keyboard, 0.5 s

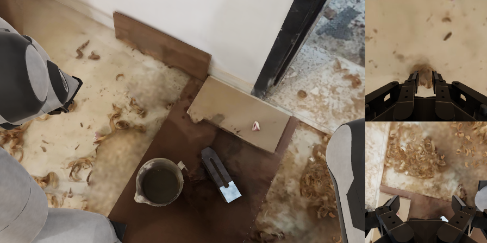R 367 686 153, 0 100 0, -24 0 -97, 85. L -369 928 405, 0 100 0, -40 0 -91, 22. Camera 946, 0 94 35, 100 0 0

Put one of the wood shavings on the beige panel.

L> d15 r39 s1 x22
